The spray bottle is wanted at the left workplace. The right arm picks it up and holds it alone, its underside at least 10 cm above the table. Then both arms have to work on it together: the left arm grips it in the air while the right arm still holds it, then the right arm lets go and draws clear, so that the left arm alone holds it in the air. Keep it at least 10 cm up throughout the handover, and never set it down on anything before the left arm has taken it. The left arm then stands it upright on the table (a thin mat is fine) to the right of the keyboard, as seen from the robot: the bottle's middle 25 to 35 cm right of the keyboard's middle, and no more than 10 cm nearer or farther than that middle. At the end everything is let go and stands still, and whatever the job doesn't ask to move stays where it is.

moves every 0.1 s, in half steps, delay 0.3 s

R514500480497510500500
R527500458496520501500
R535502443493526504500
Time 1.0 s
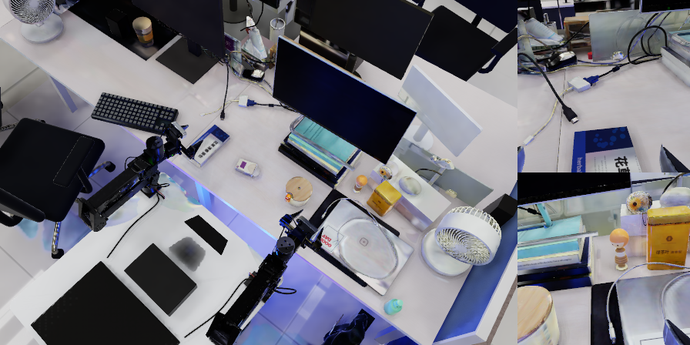C562 R557846387564511576575513436088 L447850478572512568568504427088

R539504438491528502500
R535506446491524502500
R535506446493524504500
R538502443494526502500
R537502445494524502500
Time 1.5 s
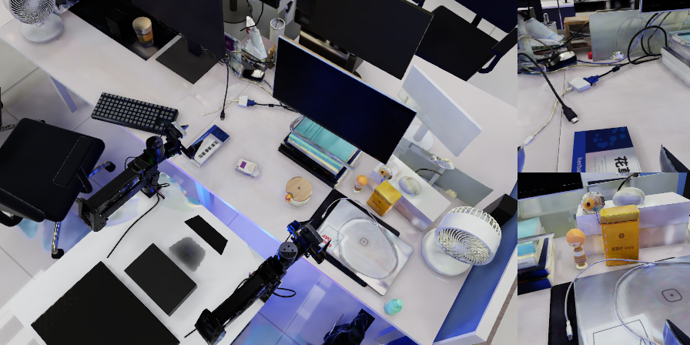C562 R565847375577515562561511421088 L447850478572512568568504427088

R537506445494524502500
R539506445494524502500
R541504446494524502500
R541502446496524501500
R542500445496524498500
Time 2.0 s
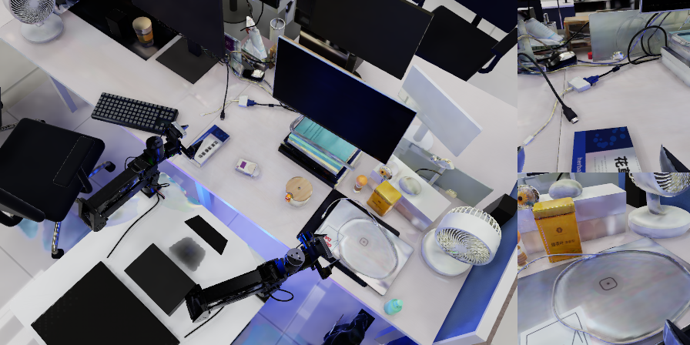C562 R575850360589521541541509409088 L447850478572512568568504427088

R544500444496524498500
R545504445496524498500
R547504444496524498500
R547502444495524497500
R548502443495526497500
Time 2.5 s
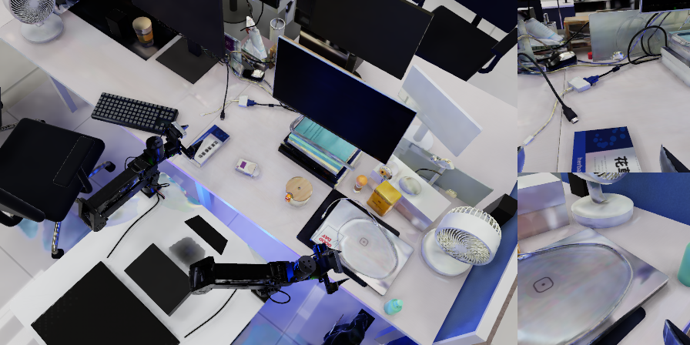C562 R583854347594527522521506402088 L447850478572512568568504427088

R550504441496526498500
R548504443496526498500
R531494465496516495500
R526496469496512495500
R528502468499514498500
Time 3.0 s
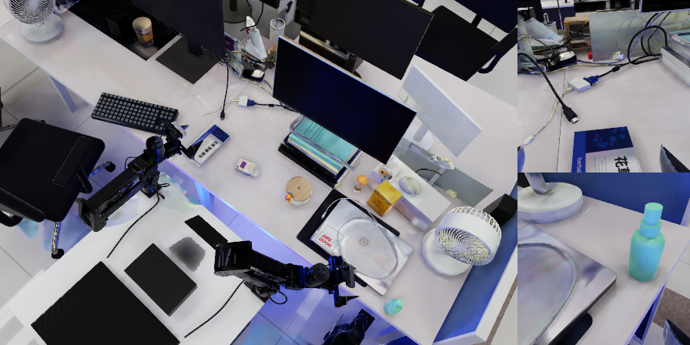C562 R595860332594533500499503400088 L447850478572512568568504427088

R525502471499514498500
R522498476497510497500
R520500477500510497500
R517500480500510497500
R515498484500508497500
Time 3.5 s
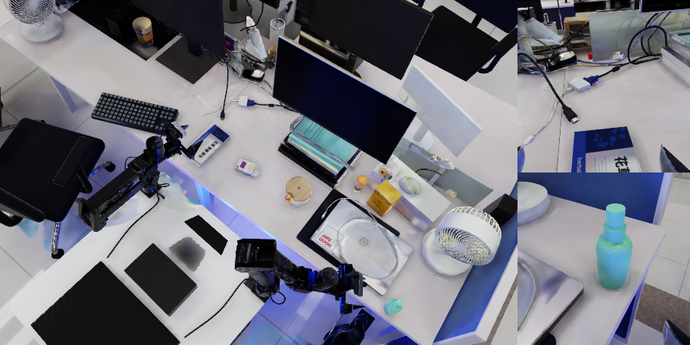C562 R600862326593534489489501401088 L447850478572512568568504427088

R511494488
R509494489499504498500
R509498489499506498500
R511502488499506498500
R511500485499506498500
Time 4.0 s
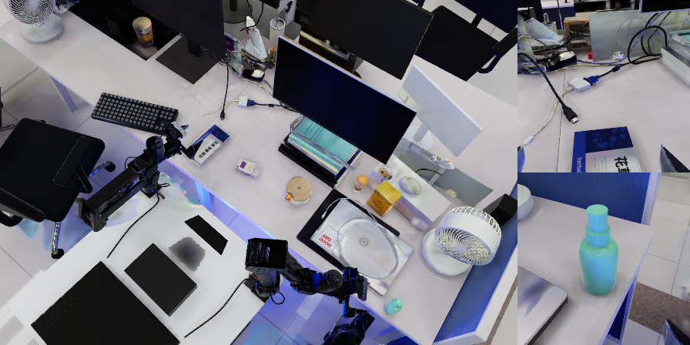C562 R603863322593534484483500401088 L447850478572512568568504427088

R511494491
R506494495
R503494497
R502494499
R502494499
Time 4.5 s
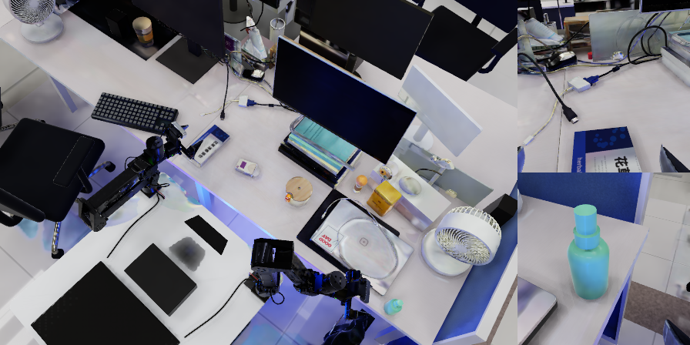C562 R605864320592535481480499402088 L447850478572512568568504427088

R503494497
R502496499
R502496499
hold
hold
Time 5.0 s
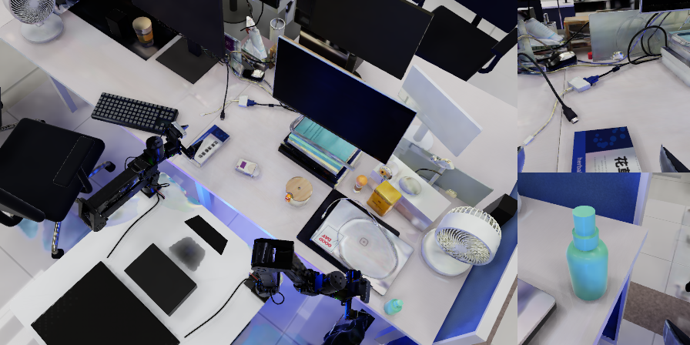C562 R605864320592535481480499402088 L447850478572512568568504427088

hold
R523512499502500506500
R548524498502498511500
R561536495505498515500
R560540496505498515500
R551534498503496513500
R543528497501498507500
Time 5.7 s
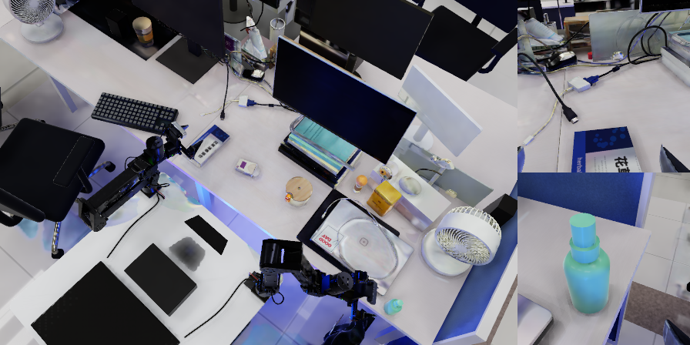C562 R612866319591537481480499402088 L447850478572512568568504427088

R536526495
R526518496
R524510497
R521508497
R517510498
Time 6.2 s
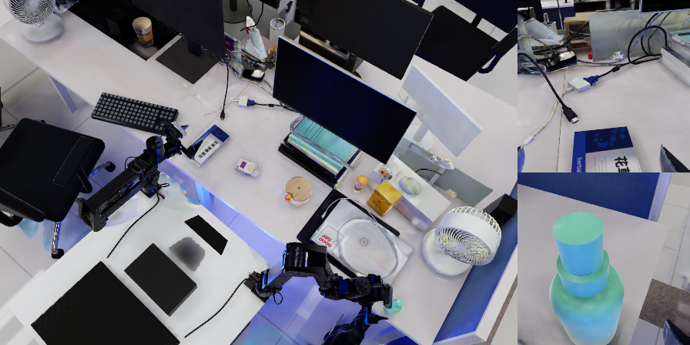C562 R623873317588544482480500402088 L447850478572512568568504427088

R514510498
R509506498
R509504498
R511506498
R513508500
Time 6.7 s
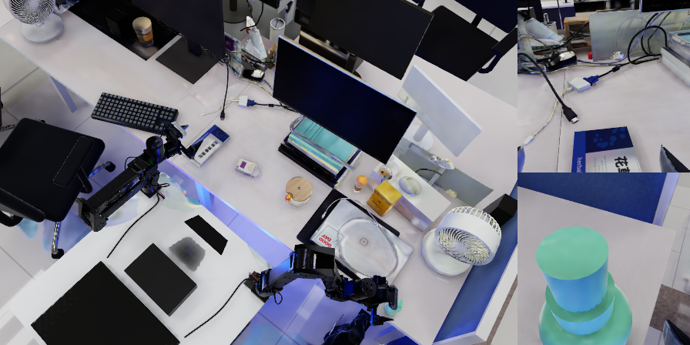C562 R628875317588543482480500402088 L447850478572512568568504427088

R508508501
R503504500500498503460
R501502502501498502460
R498504501501498502460
R498502501498498501460
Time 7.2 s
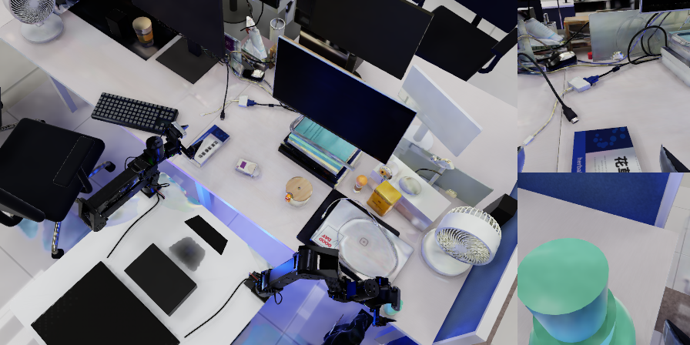C562 R630876316588543482480500402081 L447850478572512568568504427088

R498502501498498501460
R498502501500498500460
R498502501501498502460
hold
hold
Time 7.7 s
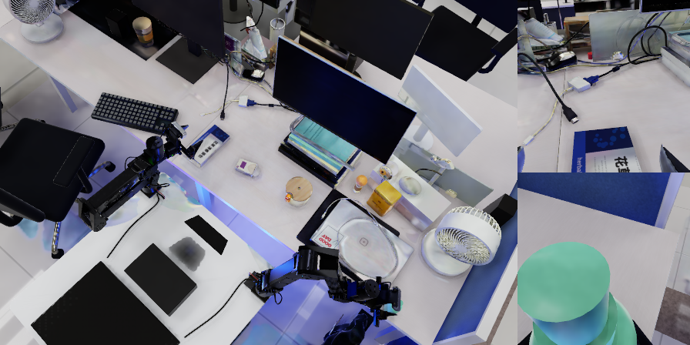C562 R630876316588543482481500402046 L447850478572512568568504427088

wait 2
R500478500498498501490
R498452501498494501490
R501426502500490497490
R505410503500488494490
R505418506499488496490
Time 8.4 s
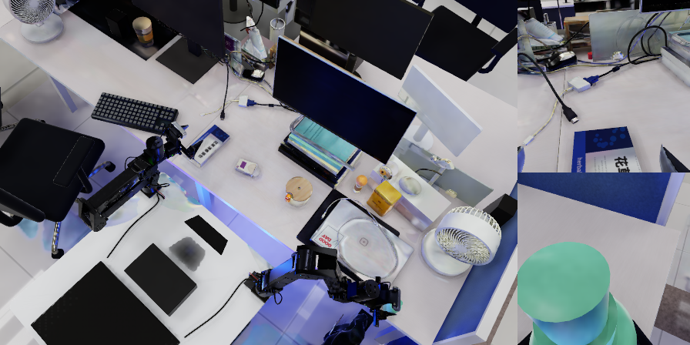C562 R629875316587546484482500402046 L447850478572512568568504427088

R496426517499484496490
R488426526500480497490
R487426527499480496490
R480434538499476496490
R471446549499472496490
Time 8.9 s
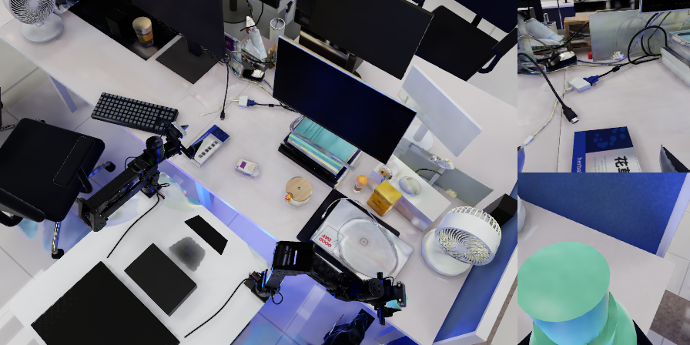C562 R628858318589546492491500400046 L447850478572512568568504427088

R471452549500472497490
R466464553499470496490
R460476561500468497490
R463480561499470496490
R463484561499470496490
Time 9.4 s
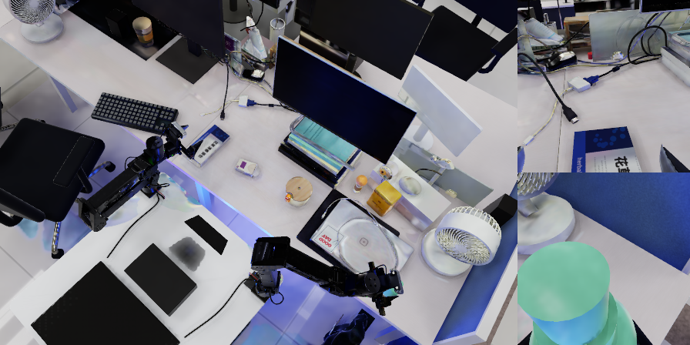C562 R621846327589545510511501401046 L447850478572512568568504427088

R461486562499470496490
R460488561500470497490
R459488562500470497490
R458488565500468494490
R461488562500470494490
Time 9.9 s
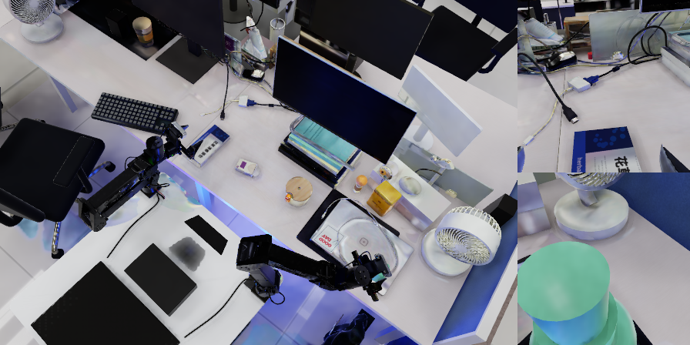C562 R611844341584545530533501406046 L447850478572512568568504427088

R459488562502470496490
R457488564500468497490
R457490561500468497490
R456490562502470496490
R453490562502468496490
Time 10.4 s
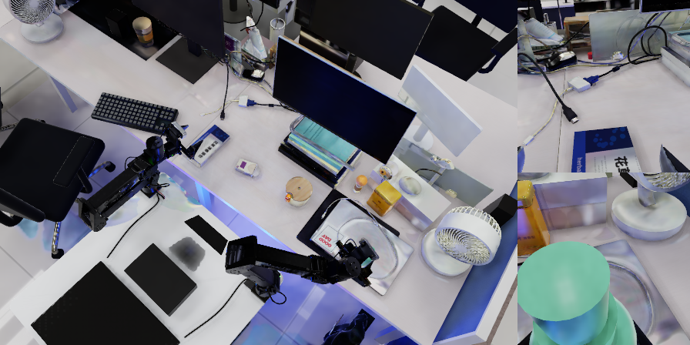C562 R601843355575545548554501416046 L447850478572512568568504427088

R456490559502470496490
R455490558502470496490 L509494495498506501472
R452490560502468496490 L521488490498512501472
R455490558502470496490 L524480488500516500485
R452490557502470499490 L532470485502520499500
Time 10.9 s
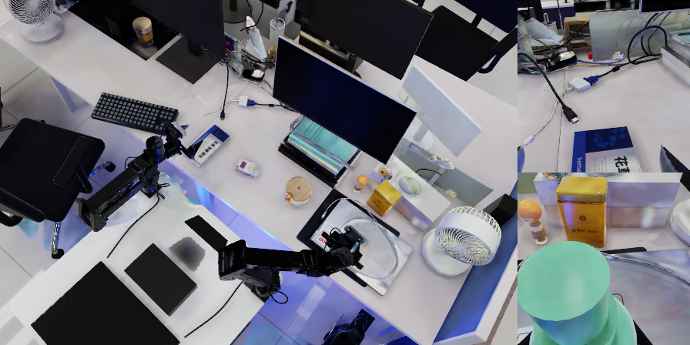C562 R590842368562545565572501430046 L447851478572513568568504427081

R449492557502468499490 L541466480500526500500
R452490552503470497490 L541464480502526499500
R452486555503470495490 L540464479502526499500
R449488557502468496490 L541464477500528500500
R452490552503470497490 L540466479500526500500
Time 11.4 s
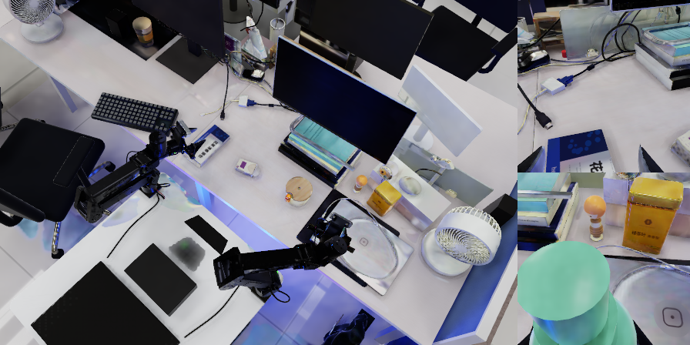C562 R578842381545545577586502449046 L454848475581517556557502418060

R451488550503470497490 L541466477500526500500
R446486554505468496490 L543466479501528502500
R451486550505470496490 L538468480501526502500
R451486550505470496490 L539468477501528502500
R446484554505468496490 L542468475500528500500
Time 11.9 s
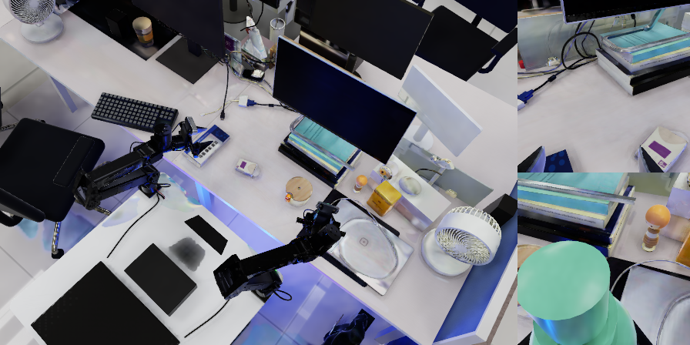C562 R566842393526545585595501470046 L463842470590520538539500408060

R451484548505472496490 L539472477500526500500
R451484548506472498490 L536472477501526502500
R447484551506468498490 L537470476503528503500
R448484547507470496490 L533476477501526504500
R446484547507470496490 L529480475500528506500
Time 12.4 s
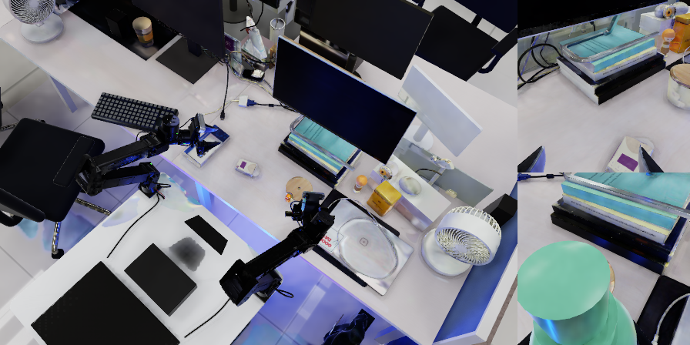C562 R554843403507546589600502491046 L471836466595522520521499402060

R443484550507468496490 L530480474500530506500
R449484544507470496490 L527482474500528503500
R446484544506470498490 L526484472501526504500
R438484548506468498490 L525482471502528506500
R444484543507470499490 L522484473501526504500
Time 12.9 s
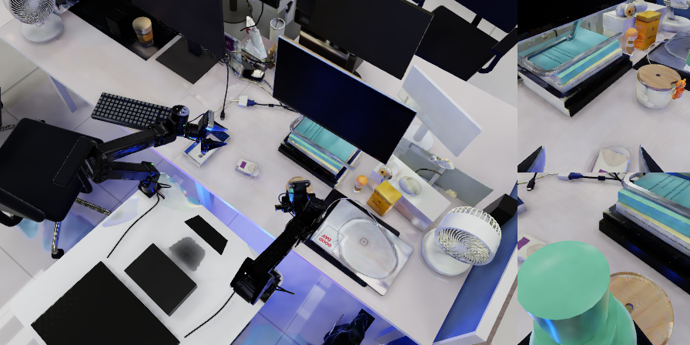C562 R541843413487546588599502514046 L479831461597526500501498400060

R444486543507470499490 L520488472500528506500
R439486545507468499490 L522486470501530507500
R443484541507470499490 L518486471502526506500
R443484541507468499490 L515490471502526506500
R439486542507468499490 L515490468502528506500
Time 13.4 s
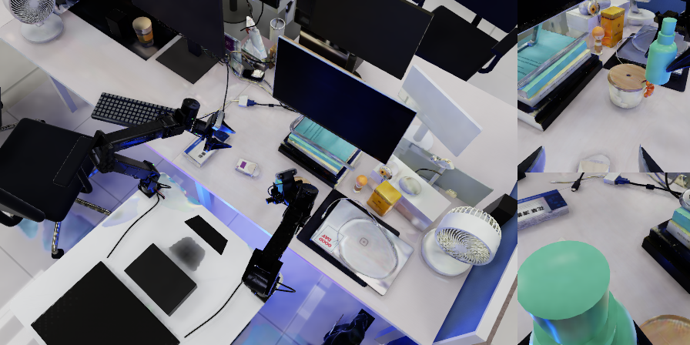C562 R529843422468546583594502535046 L485828456594530481481498402060

R439490537507468502490 L512492471502528506500
R448490532505474503490 L509492474501524504500
R457488529504478502490 L507494478501520504500
R466488522506482500490 L504492480501516502500
R472488516506484500490 L504494483501514502500
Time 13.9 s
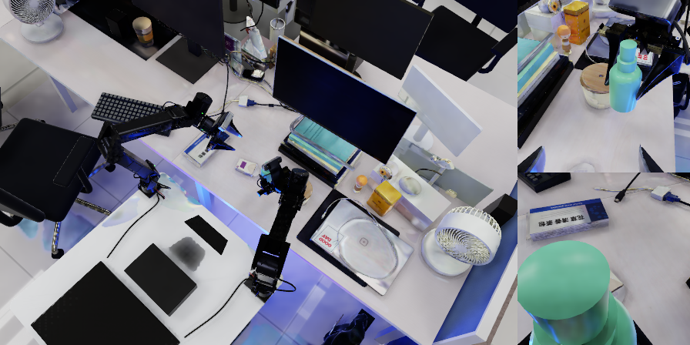C562 R515843432449546573583502556046 L490825451586535464462498408060

R473490515504486502490 L503494485501514502500
R475488514505486503490 L503494485500512500500
R478490511505488503490 L501492486498510501500
R484488506504490502490 L499494490497508500500
R482488507504490502490 L499494490499508498500
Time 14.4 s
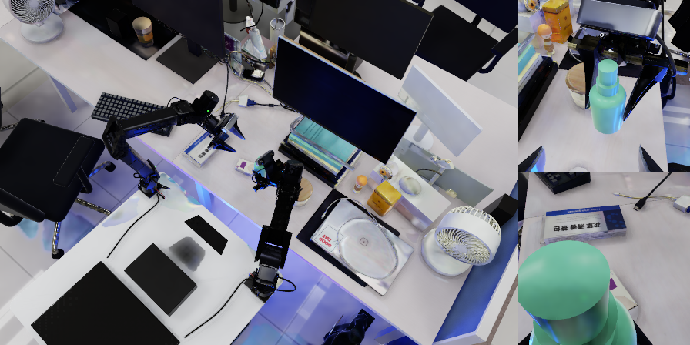C562 R508843437442546567576501565046 L492825448581539456452498412060

R482488510505490503490 L501494489500508500500
R479490510504488505490 L501492489500510500500
R482488510505490503490 L499494490498508501500
R487486506504492502490 L498496491497506500500
R490488504504494502490 L498494491
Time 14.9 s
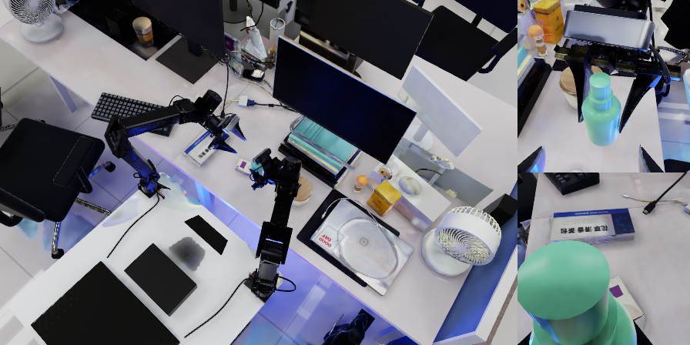C562 R506843438438546564572501569046 L493824446578540452449498414060

R491488502504496502490 L499494493
R493490501505496503490 L498494494
R494490502505496503490 L499496496
R494488502504496502490
R496490501
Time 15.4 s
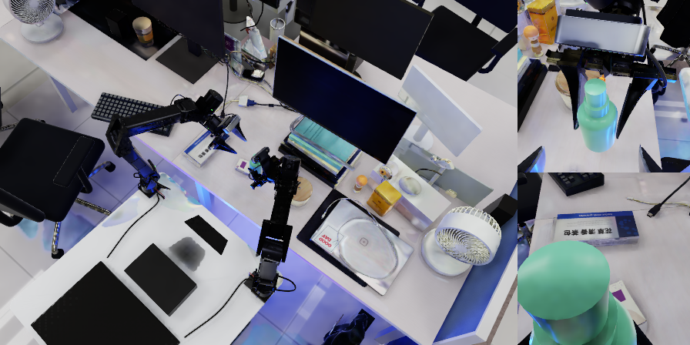C562 R504843439436546562570501571046 L493824446577540450446498416060

R496494501
hold
hold
hold
hold
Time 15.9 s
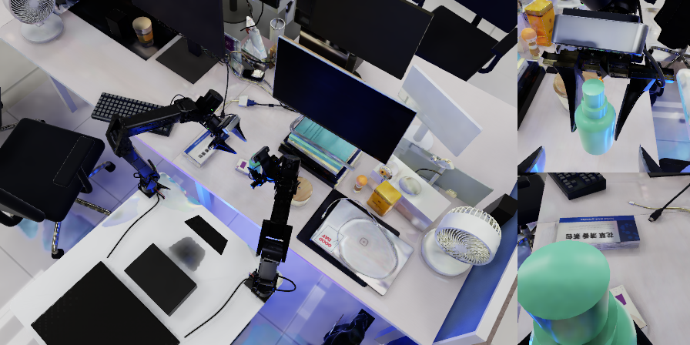C562 R504842439435544562570501572046 L493824445577539449446498416060

L522510486
L542520475
L535518486
L532518491
L532516488
L529518488
L524514495
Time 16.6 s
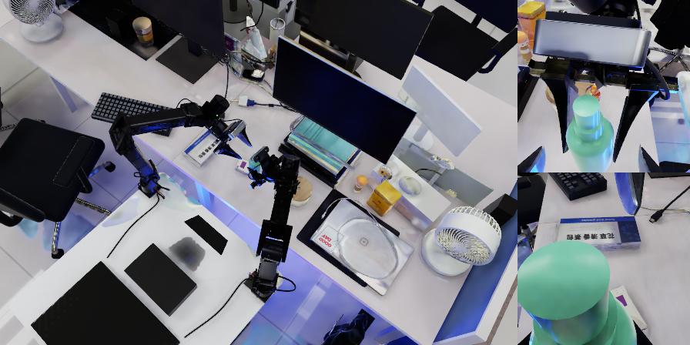C562 R503841439435544562569501572046 L498826441575539447443498418060

L522514494
L519512494
L517510496
L511508501
L510508502
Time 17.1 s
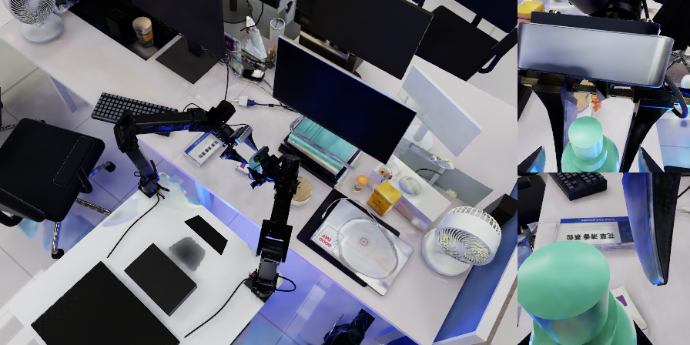C562 R503841439435544562569501572046 L504829437576539448444498417060

L513508500
L513510497
L513508500
L510506502503496500460
L505504503503496500460
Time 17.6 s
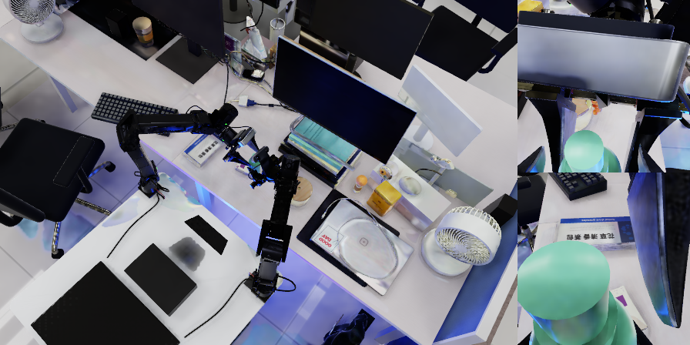C562 R503841439435544562569501572046 L506830436576539448444498417060

L504502505502496499460
L502502506500496500473
L501500504500498500475
L501500504500498500475
L503500503500498500475
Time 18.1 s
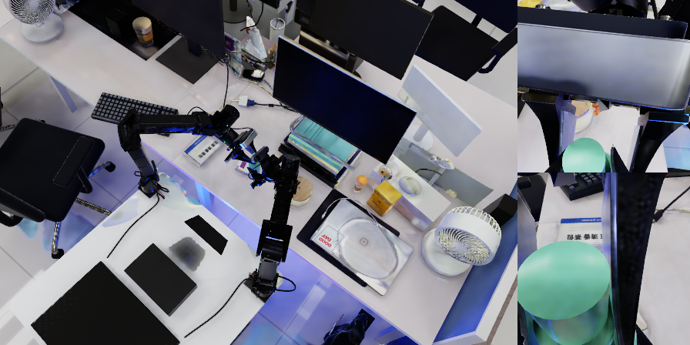C562 R503841439435544562569501572046 L508831435576540448444498417025

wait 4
R502500499500500500540
R502500499500500500540
R505498496500500500536
R509498492498502501516 L496496495
R520492480 L498496494
R529488469 L498496494
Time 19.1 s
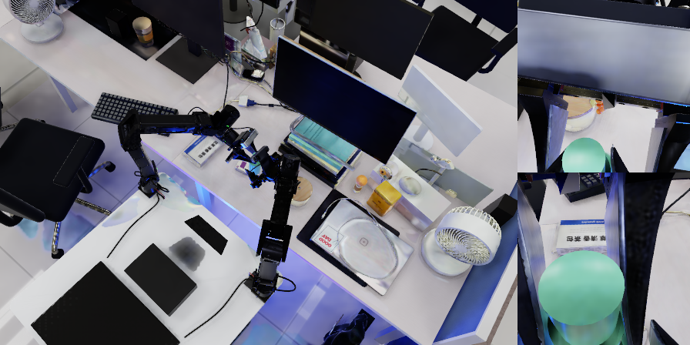C562 R503841440435543562569500572071 L508832436577540450446498416025

R537482457 L497496497
R545474451 L497498497
R534476457
R533466456
R536450453
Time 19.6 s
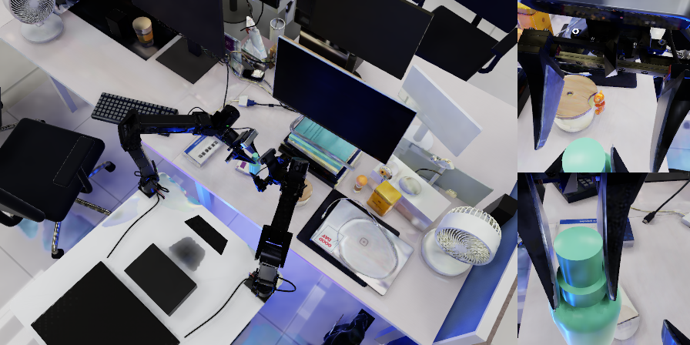C562 R510836435436543564570500571086 L508832436576540449446497416025

R531446457
R520454465496496501500
R507480478494496502500
R500500487494498502500
R496512493493500504500
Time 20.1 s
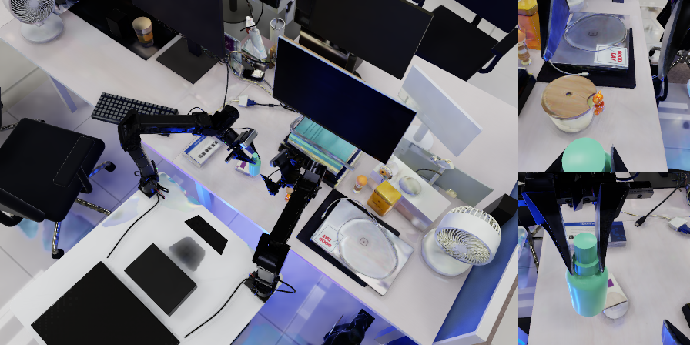C562 R519824426436542564570498571086 L508831436576540449445497416025

R499510496494500502500
R499510496494500502500
R499510496494500502500
R499508496
R500506497
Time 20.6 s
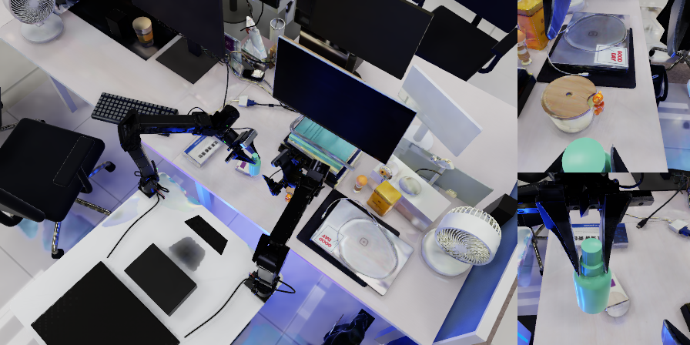C562 R520821425435543563569498572086 L508831436576540449445497416025

hold
hold
hold
hold
L478502517500490500490
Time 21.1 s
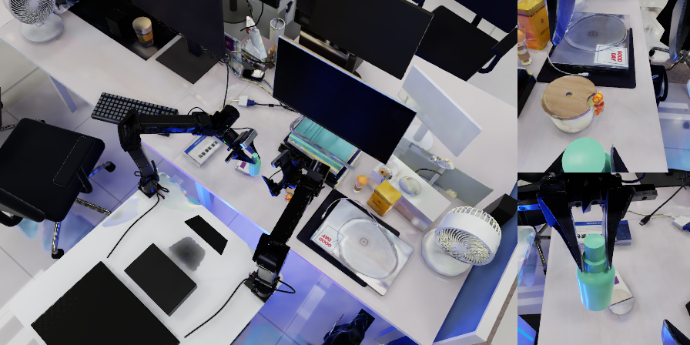C562 R520822424435543562569501572086 L508831436576540449445497416025

L454506535500480500490
L444508548500474500490
L444510551501470502490
L450510546501472502490
L450510546501474502490
L446514547500472503490
L447514546500474503490
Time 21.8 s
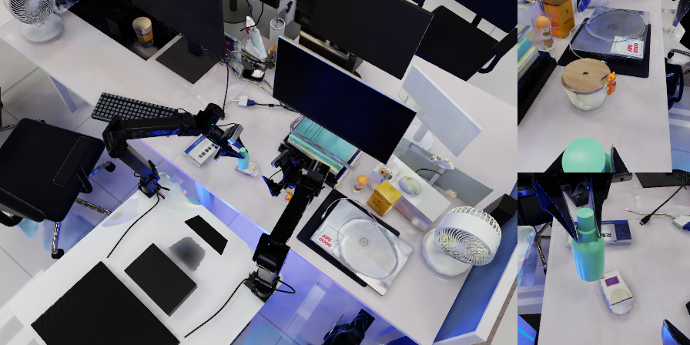C562 R520822424435543562569501572086 L496832443583539461458499409025

L446514544498474504490
L443516547498472504490
L444516543497474503490
L444516543497476503490
L442516543497476503490
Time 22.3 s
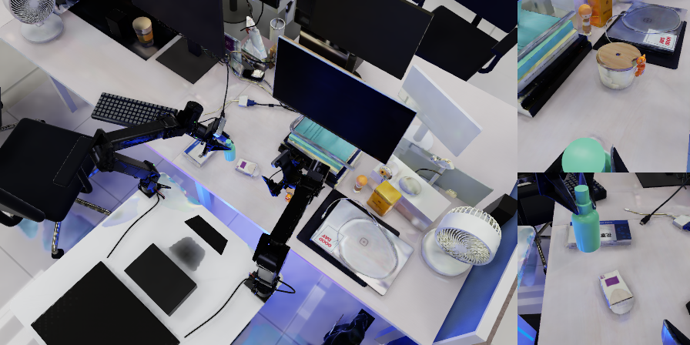C562 R520822424435543562569501572086 L484834453589539477476500403025

L445514537497478503490
L445516537497478503490
L440516541497476503490
L443516538495478504490
L445516537497478503490
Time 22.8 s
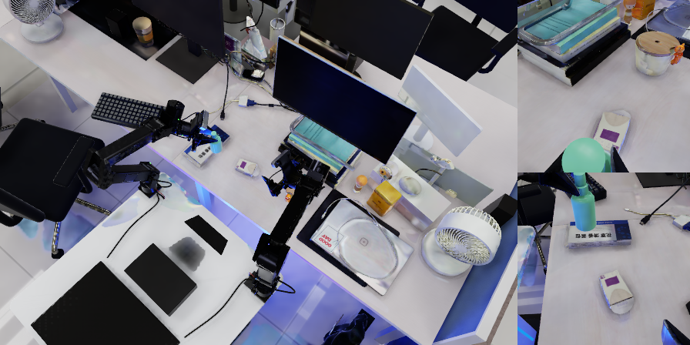C562 R520822424435543562569501572086 L469836464592538499499500400025

L442516537496478501490
L445514534496478501490
L445514534496480501490
L442516537496478501490
L445516534496480501490
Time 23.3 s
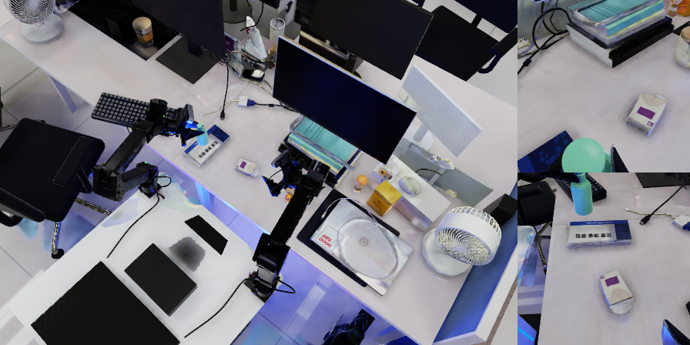C562 R520822424435543562569501572086 L455838475590539518520500402025

L448524532497480500490
L447534533497480500490
L452536531497482500490
L463546524499488498490
L472558519499490498490
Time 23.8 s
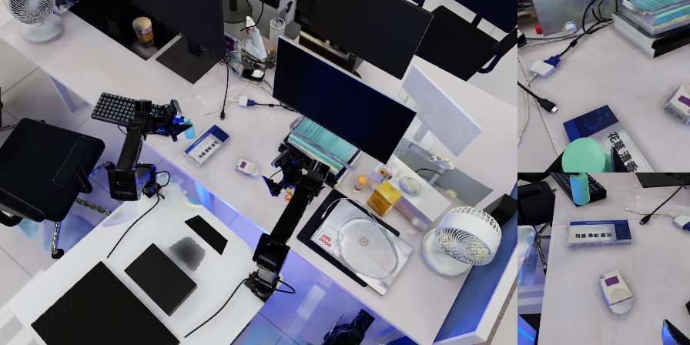C562 R520822424435543562569501572086 L441842484585539536539500408025

L478560517499492498490
L486550512
L494544505
L498538501
L500524500
